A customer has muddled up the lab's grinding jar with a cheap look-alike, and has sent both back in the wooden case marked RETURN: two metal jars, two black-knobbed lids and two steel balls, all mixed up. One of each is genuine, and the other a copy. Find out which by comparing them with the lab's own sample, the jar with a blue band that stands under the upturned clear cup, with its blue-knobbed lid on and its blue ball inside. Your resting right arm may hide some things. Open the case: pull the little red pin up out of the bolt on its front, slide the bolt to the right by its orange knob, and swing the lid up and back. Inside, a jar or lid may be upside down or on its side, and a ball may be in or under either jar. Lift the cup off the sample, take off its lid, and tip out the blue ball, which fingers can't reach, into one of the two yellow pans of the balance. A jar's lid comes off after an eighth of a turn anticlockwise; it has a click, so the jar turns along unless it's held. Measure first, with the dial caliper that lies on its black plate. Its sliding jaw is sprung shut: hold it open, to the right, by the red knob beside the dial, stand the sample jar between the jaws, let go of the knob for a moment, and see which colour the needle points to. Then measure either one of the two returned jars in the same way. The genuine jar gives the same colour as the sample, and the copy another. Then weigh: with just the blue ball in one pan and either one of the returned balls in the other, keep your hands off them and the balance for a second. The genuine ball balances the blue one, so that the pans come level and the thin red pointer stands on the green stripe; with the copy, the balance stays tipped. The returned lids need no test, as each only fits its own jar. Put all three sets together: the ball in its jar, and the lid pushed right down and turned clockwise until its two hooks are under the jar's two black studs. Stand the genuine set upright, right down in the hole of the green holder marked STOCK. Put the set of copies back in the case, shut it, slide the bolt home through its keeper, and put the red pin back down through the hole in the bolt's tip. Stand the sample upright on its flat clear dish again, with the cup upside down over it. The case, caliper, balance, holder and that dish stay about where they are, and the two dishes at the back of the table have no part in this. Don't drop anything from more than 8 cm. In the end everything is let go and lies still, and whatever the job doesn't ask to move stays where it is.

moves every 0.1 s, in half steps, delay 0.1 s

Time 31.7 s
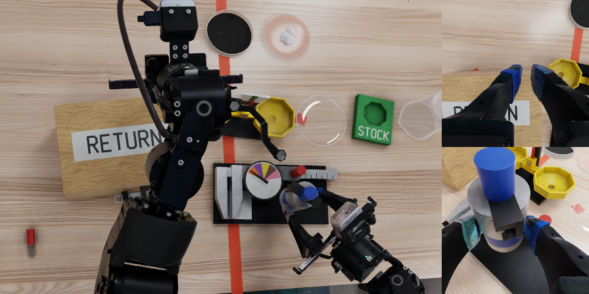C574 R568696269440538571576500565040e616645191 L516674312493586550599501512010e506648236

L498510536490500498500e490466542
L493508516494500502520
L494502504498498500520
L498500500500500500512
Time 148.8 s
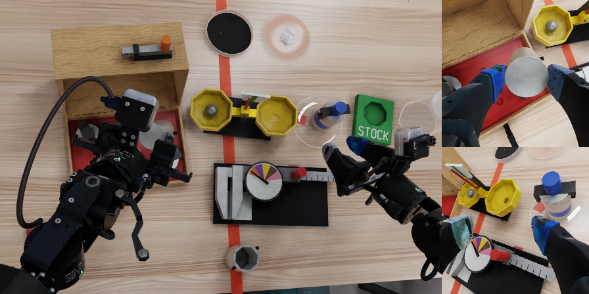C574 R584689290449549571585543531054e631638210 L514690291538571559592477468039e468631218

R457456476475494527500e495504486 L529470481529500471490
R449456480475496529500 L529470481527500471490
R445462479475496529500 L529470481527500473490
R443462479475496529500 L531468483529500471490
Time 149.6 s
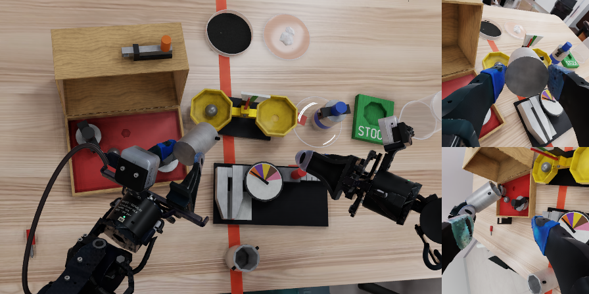C574 R562672280423545546555583510054e623644206 L526677283557519580578457454040e471636207

R445462481475496529500 L529476479527498471490
R447462483477496529500e430534495 L529476479525500471490
R455464486479498527500e438526495 L525480483521500475490
R468472493485500519500 L517484489517500483490e526524491
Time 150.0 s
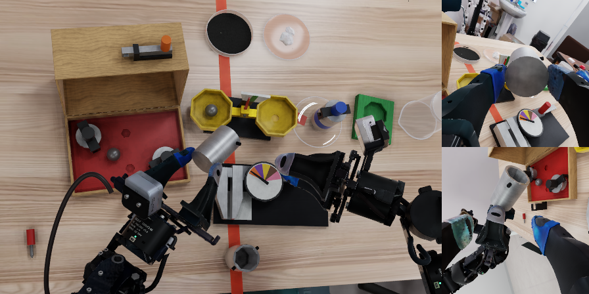C574 R551666275414537535537593495054e611651205 L531672279558492581569452446040e476642205

R486486497494500508500 L517484489517500483490
R498494502 L514480491519498479490
Re466508494 L516482491517498481490
Re456510494 L510490494508500490490
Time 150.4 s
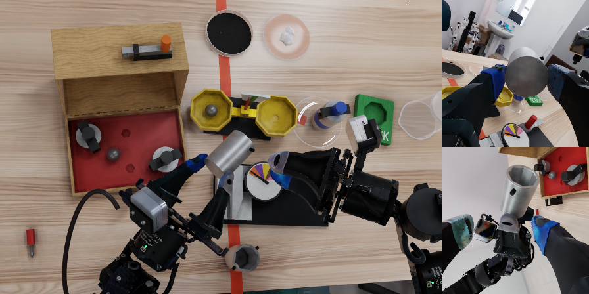C574 R548663274412534533533594490054e607652205 L535669276556475579563451440040e481646204

R500496502 L508490496508500490490
L508488494511500488490
L514486495511500488490
Re460506496 L510484496513500489490
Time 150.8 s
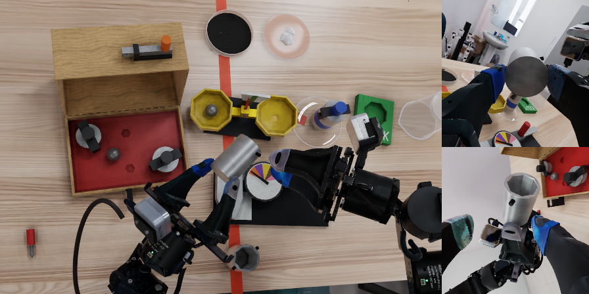C574 R548663275412533534531594490054e602654204 L537668275553467578560450438040e485648204

Re456506496 L510484496513500489490
R496494502 L510488498508500490490
L506490500504500494490
L502494502
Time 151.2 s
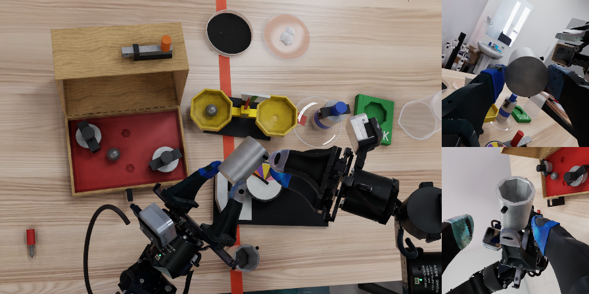C574 R548663275412533534531594490054e598654204 L538666274551459576558450435040e487650205

L500494504
L500494502
L500492502
L500494502
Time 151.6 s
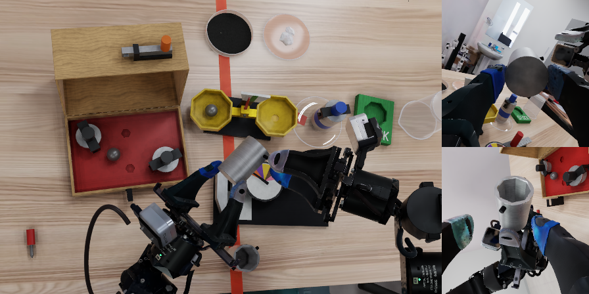C574 R548663275412533533532594490054e597654204 L538666274550459576558450435040e488650205

hold
hold
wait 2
R500504500494502494500 L500498500508500506490
R498506500487502487500 L500500500513498513490
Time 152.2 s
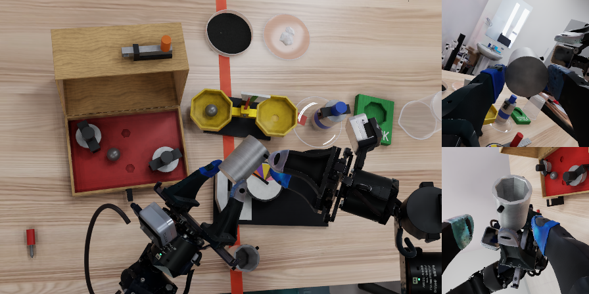C574 R548663275412534534533594489054e597654204 L539665274551458575557451434040e488650205

R494504498483502485500 L500504502515494519490
R492502498485502485500 L500504500515494519490
R486508503492502490500 L500502500510498510490
R478514509 L498504502
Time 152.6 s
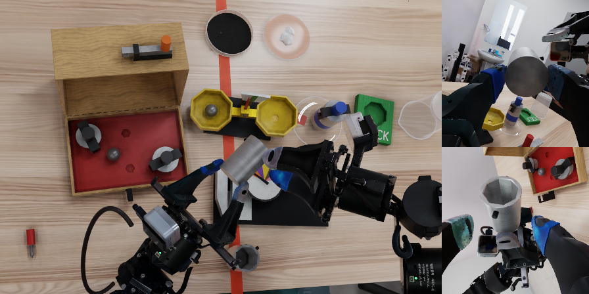C574 R547664275416545532540589479054e597655206 L539665273554455572562464431040e488650206

R471518513 L500504500
R469518511
R476512509
R484510507
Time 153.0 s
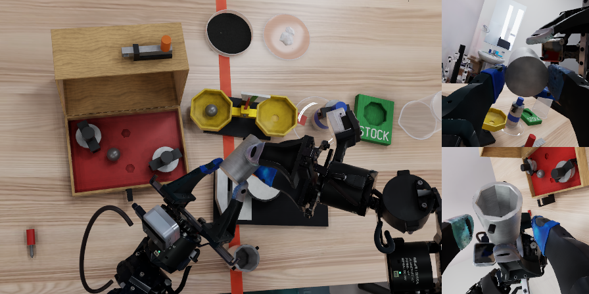C574 R542667277417547532542588478054e595655208 L539665274554455571563466430040e488650207

R492506506
R496504504
R500502502500500500460
R500502502500500500460
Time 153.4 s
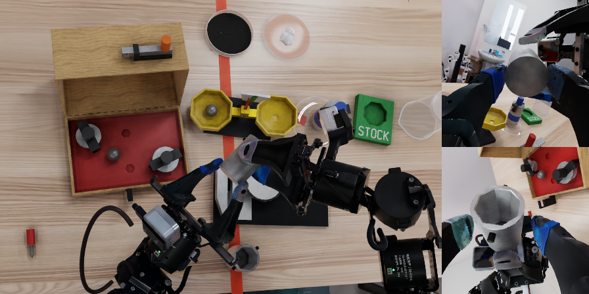C574 R541668277417547531542588478048e594655209 L539665274554455571563466430040e488650207

R500502502500500500460
R500502502500500500461
R500502502500500500461
R500502500500500500461
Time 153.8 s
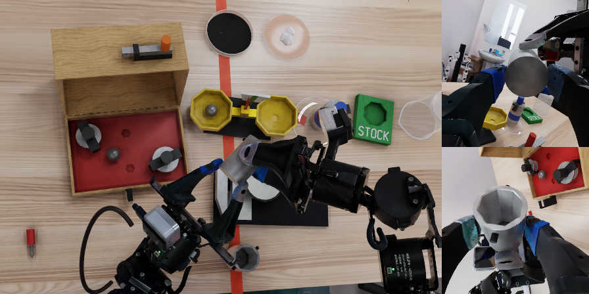C574 R540668277417546531541589478040e594655209 L539666274554456571563466431040e488650207

L498500500500500500516
L498500500500500500516
L500500500500500500514
hold
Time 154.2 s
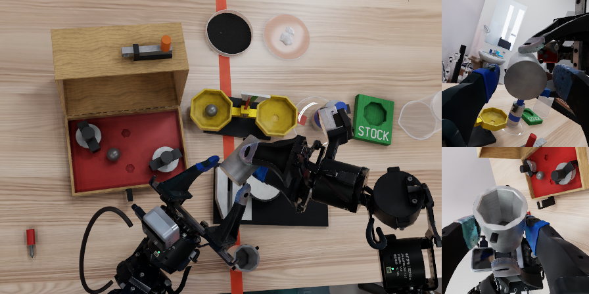C574 R541668278418547531542588478040e594655209 L538665274554455571563466431053e488650207

hold
hold
hold
L488502489
L477502481
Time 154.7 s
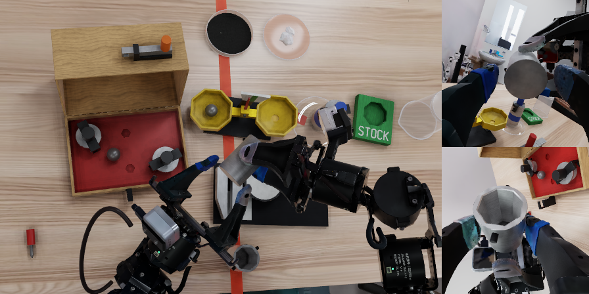C574 R540668278417547531542588478040e594655209 L538665274554455571563466431054e487650206

L460502464
L450502452e476482461
R516506499509498488490e526498499 L473522477484500509476e482484465
R532514495519494477490e542496496 L498538510471496519476
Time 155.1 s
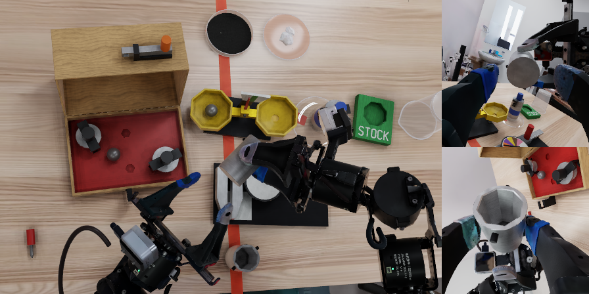C574 R541668278418547532542588479040e594655209 L532667267555458572563466431049e484647202

R542516494523490469490 L509538524469496521487
R538516492523490471490 L509538526469496521500
R538514492523490473490 L509540524469496523500
R538516492523492471490 L509536524469496523500
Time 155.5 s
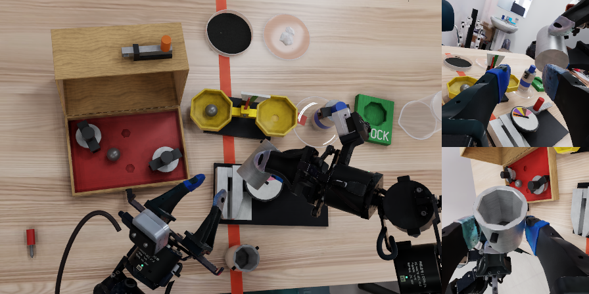C574 R548672277426557535559580496040e602654207 L534675271559484579570461440032e481646200

R540516494523492471490 L507534528469496523500
R538514492523492473490 L507532530469498521500
R540516494523492471490 L506530534469498521500
R538516492523490471490 L504524540471496521500
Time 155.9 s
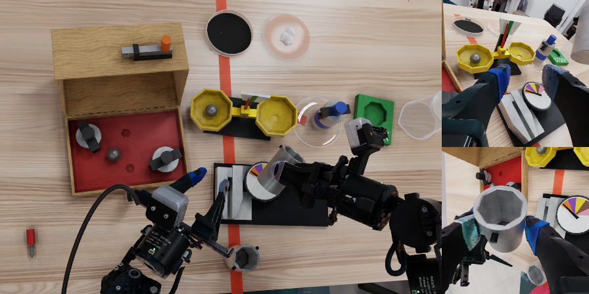C574 R556675276436564542574566511040e609652204 L537685276558514580578460451032e480645201

R536514492523490473490 L506520542471496521500
R538516492523492473490 L506520544469496521500
R538516492521492471490 L508516548471496521500
R538516492521492471490 L508514548471498521500
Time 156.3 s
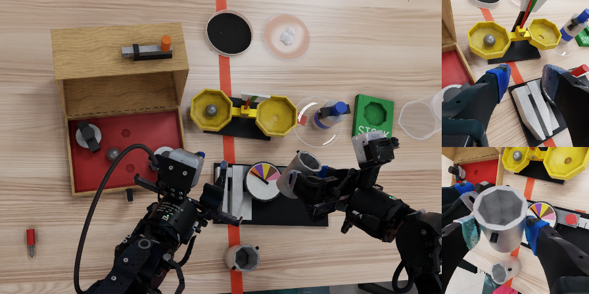C574 R564678275446569549584547526040e615648200 L537692284551543575585464462032e481646207

R538514492523490473490 L510516547471498521500
R539516490523490473490 L510518547469498521500e533512558
R539516490521492471490 L508522544467496520500
R536514492521492471490 L504520548471496523500
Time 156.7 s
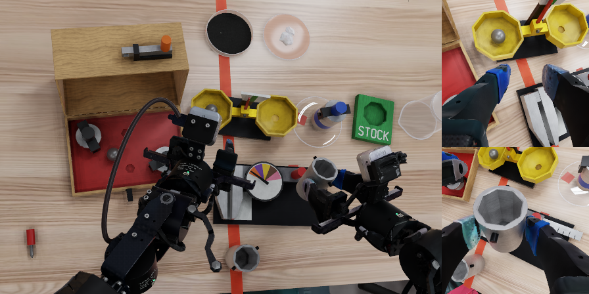C574 R572681274457569558590524537040e620644195 L539696292542566562591470470032e486648218

R536514492523490473490 L502520550471496523500
R538516492523490473490 L504524546469496523500
R511526488521486489490 L504524546469496525500
R483530487520482507490 L502524546469498525500
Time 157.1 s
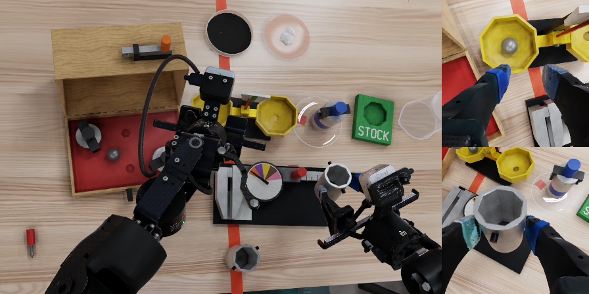C574 R578683273465566567590503544040e623640192 L540700300531582548595477477032e494647231

R484524489512488507490 L499514530481498515500
R488524491510492506490 L495504512496498506500
R480518495516488509490 L494504500
R478524491514488509490 L496504496
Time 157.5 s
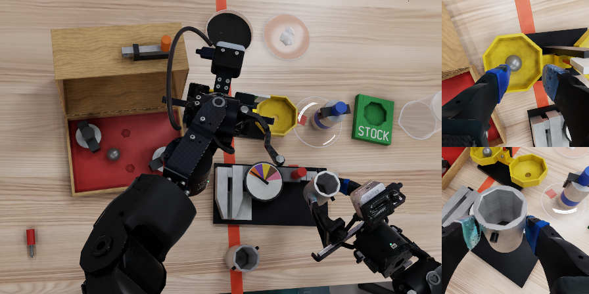C574 R575688271454555570584501554040e624640191 L541702306522590537597485481032e503643242

R490514498508494504490 L496504498
R492508500508496504490 L494504498
R490506502510494504490 L496502498
R486510499508492504490 L496502498
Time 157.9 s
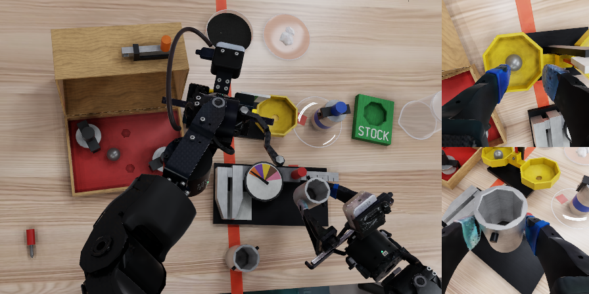C574 R572691270448548571581501559040e623641191 L541703306521590537597485481032e503643242

R490510500508494504490
R488508501510494504490
R488508501510494504490
R492504502506496504490
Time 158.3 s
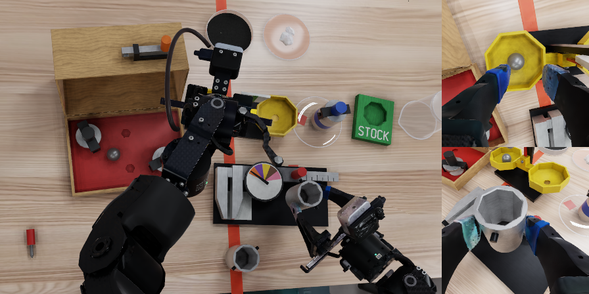C574 R570693269443543570578500563040e622642192 L541703306521591537597485481032e503643242

hold
hold
R498498504
R498498504
hold
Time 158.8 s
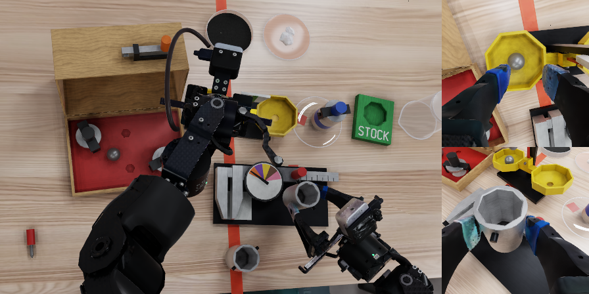C574 R569694269442541570577500564040e621643193 L540703306521591537597485481032e503643242

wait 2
R486498499500486498490 L496512502
R472498497500470500490 L492524506
R468498499500464498490 L494540506
R474500503502464498490 L506544506
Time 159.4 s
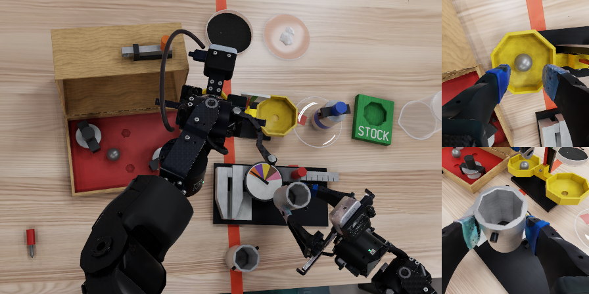C574 R565693269432540562568501574040e622643196 L539706306520591537597486481032e503643242

R472500501500464498490 L506532504
R474500501500464496490 L502518504
R472498501502464496490 L500510500
R472500501502464498490 L500504500
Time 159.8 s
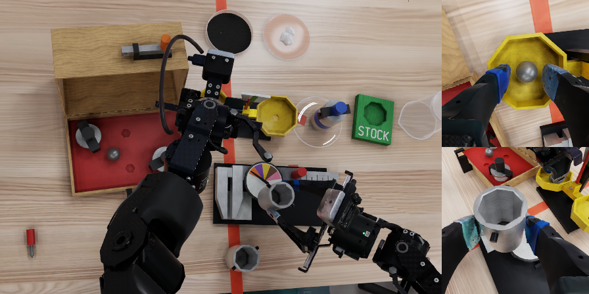C574 R558692268419540542546500589040e622645205 L539712307521591537597486481032e508643243

R472498501500466500490 L500502500498500500469
R472498503500466500490e503494568 L500502500498500500469
R468496503500464500490e501492574 L500502500500500500480
R472500501502462498490 L500502500500498500480
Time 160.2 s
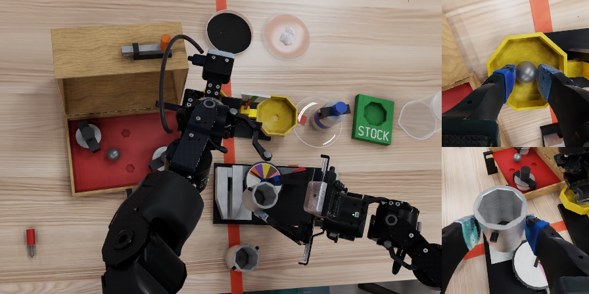C574 R551692267410540519521501598040e622645215 L539712307521591537597486480021e508643244

R488502505502480498490 L500492500500500500480
R494496508 L500484500
Re511486517 L502468502
Re515484521 L502456502
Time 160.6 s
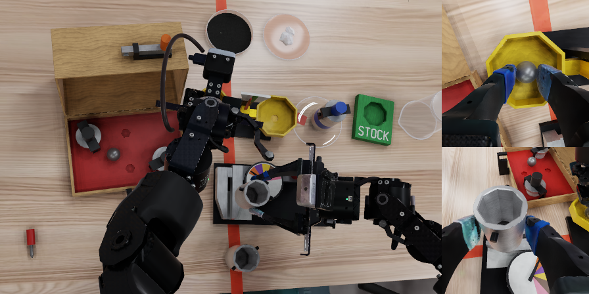C574 R548692267409540508509500600040e621644223 L539710307520591536597486481021e507643243

R506504500 L504450502
R506502504 L506450502
R504500504 L495446486510512494490
R502500500e513482521 L481442471516526491490
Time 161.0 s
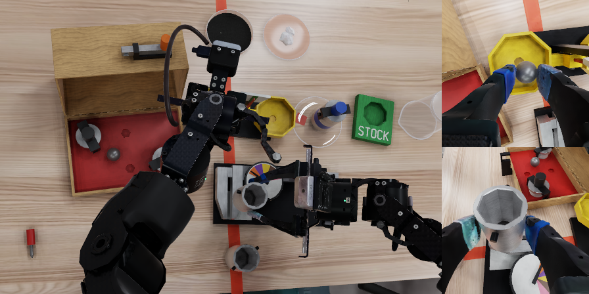C574 R548693267409541507508500600040e622643225 L539701306521591537597486479021e501642242

Re515480525 L483466475510518492490e439494473
R504504500 L487462473512518493490
L490448463518528491490
R500498504 L487460477514520493490
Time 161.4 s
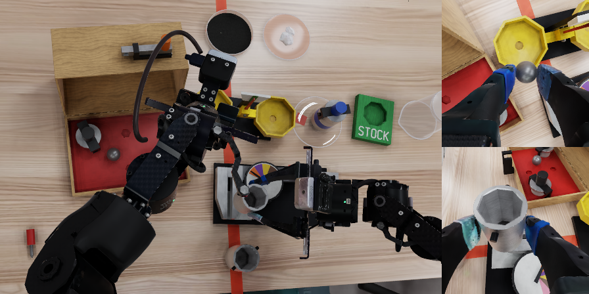C574 R548693266409541507508500600040e623641228 L535694300531586540592485463021e489641236

L489464475512518493490
Re507486516 L494450466519528489490
Re507486514 L490450457520530491490
R504502500 L500456454520530491490
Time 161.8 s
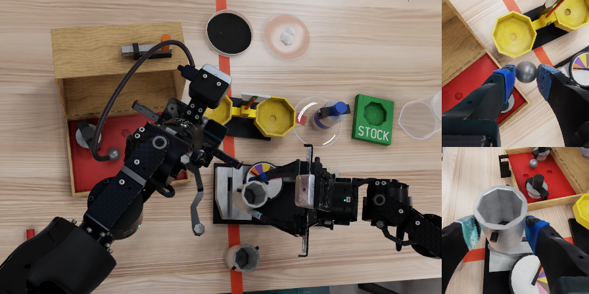C574 R548692267409540508508500600040e624640229 L531686294541580543584485447021e478638229

L522466449521532489490
L533474445521532489490
L545482444521534489490
L551488442518534491490
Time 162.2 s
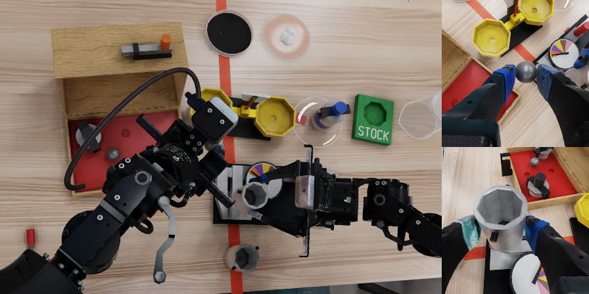C574 R548692267409541507508500600040e624639230 L534680285554572543571488431021e472635222

L534494462510520494490
L532494465510516494490e501508482
L532492465514520493490e501508482
L536490462510522490490
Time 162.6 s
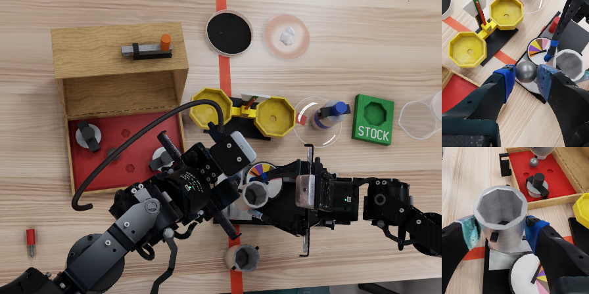C574 R548692267409541508508500600040e624639230 L542680276565565540557493418021e471635218

L523490479506512494490
L521492481506510496490
L521494479508512496490
L523494477506512494490
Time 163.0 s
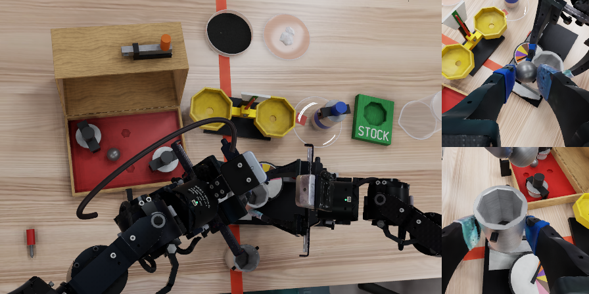C574 R548692267409541508508500600040e624639230 L546679272570561538550497413021e471635217

L519492481504510494490
L519492485504508496490
L519492485506508496490
L519492485504508494490
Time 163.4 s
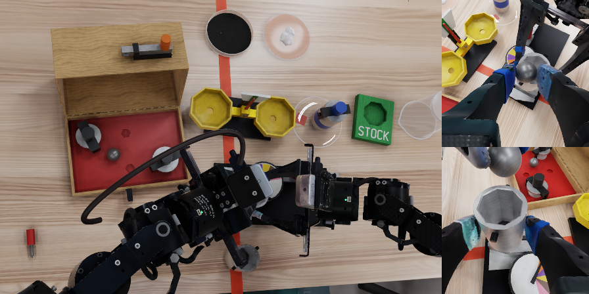C574 R548692267409540508508500600040e624639230 L548679269572559536545499411021e471635216

L517494485504508494490
L513494489504506496490
L510494492
L508492496
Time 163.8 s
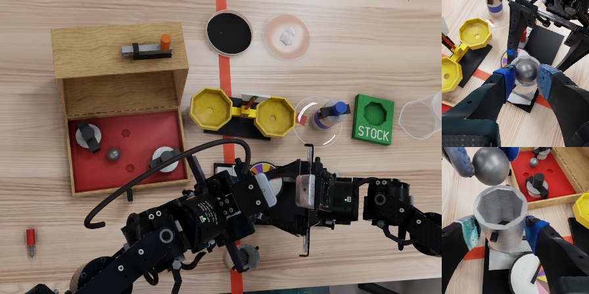C574 R548692267409540508508500600040e624639230 L550679267574557535542500409021e471636215

L508492496
L506494496
L506494496
L504496498
L504496498
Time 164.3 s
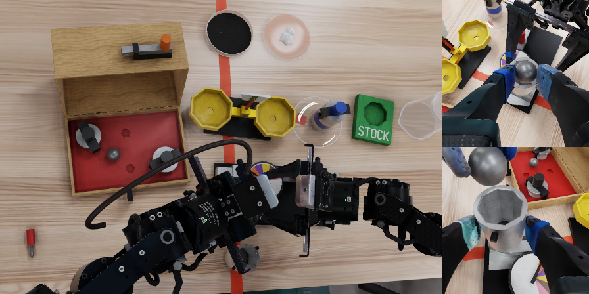C574 R548692267409540508508500600040e624639230 L550678267575557534542500409021e471636215

hold
hold
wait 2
L506512506
L512522511
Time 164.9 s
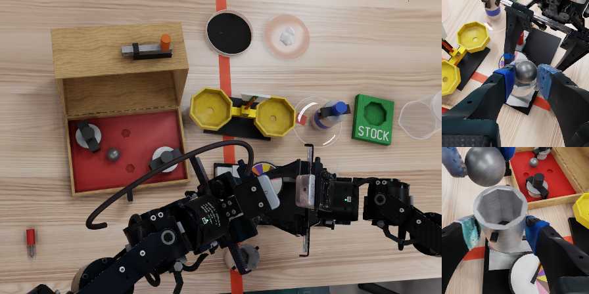C574 R548692267409540508508500600040e624639230 L551678267576556534541500409021e472636216

L506524508
L498516506
L496508504500500502515
L498506502500500502515
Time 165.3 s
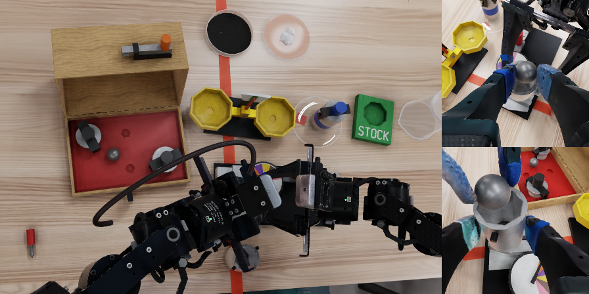C574 R548692267409540508508500600040e624639230 L553681267576556534541499409022e473638216

L498502502500500502512
L496502504
L496502504
L496502504
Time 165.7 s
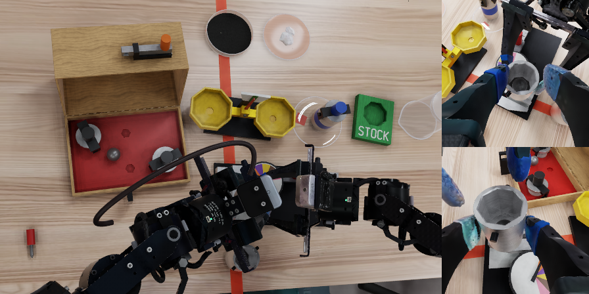C574 R548693267409541508508500600040e624639230 L553681267576556533541500409034e474638216

L496504504
L496504502
hold
L484476493
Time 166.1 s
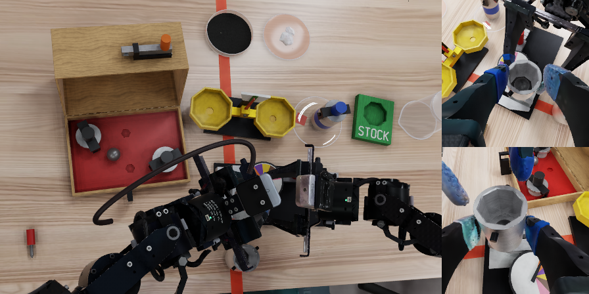C574 R548693267409541508508500600040e624639230 L553681267576556534541500409034e473638216

L471454487
L462466498498484498500
L461494512496470500500
L461510514492464500500
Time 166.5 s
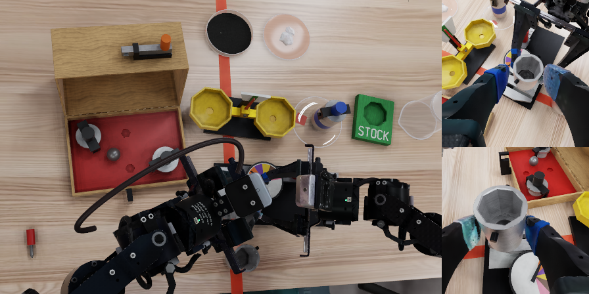C574 R548693267409541508508500600040e624639230 L547676267573557538547500412034e469633214

L459508516492462500500
L459510516492462502500
L459510516492462502500
L459510516494462500500
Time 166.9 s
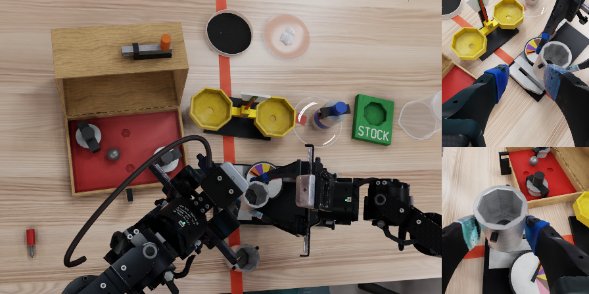C574 R548693267409541508508500600040e624639230 L538678271560560553569496428034e468632210

L457510516494464500500
L459510516492464500500
L459510518492462500500e511516480
L461512516492462500500e515520481
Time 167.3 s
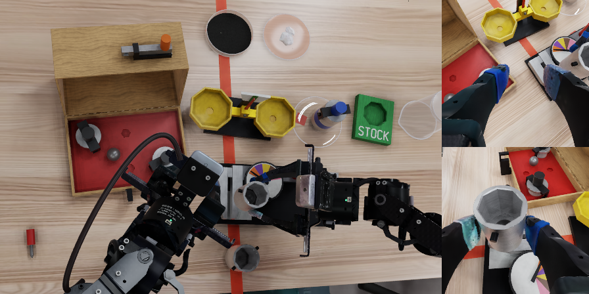C574 R548693267409541508508500600040e624639230 L529681275543563564585493448034e468633208

L463512514494462500500
L461514516494462502500
L461516514492462500500
L461520514492462500500
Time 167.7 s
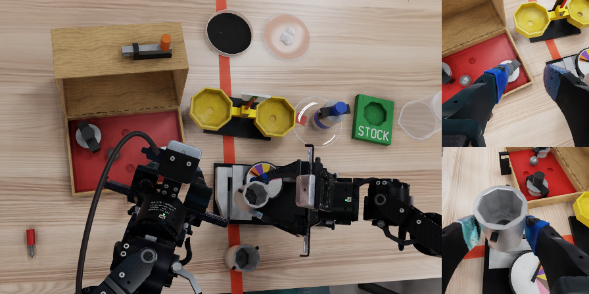C574 R548693267409541508508500600040e624639230 L522683279525567570596492473034e471637205

L459522514492462500500
L461524514492462500500e539538486
L461522516492460502500e547542486
L461526514492460500500
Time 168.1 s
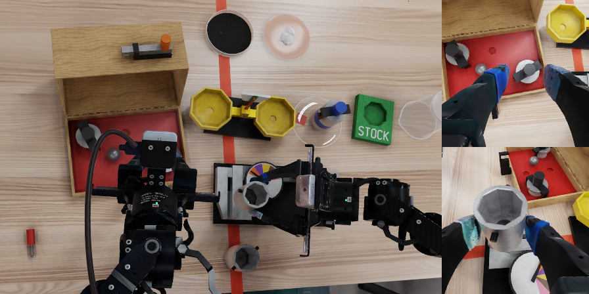C574 R548693267409541508508500600040e624639230 L515686282509570571600492495034e476641205

L459524514494460502500
L457524514492460502500
L461520518494462500500
L459522516494460502500
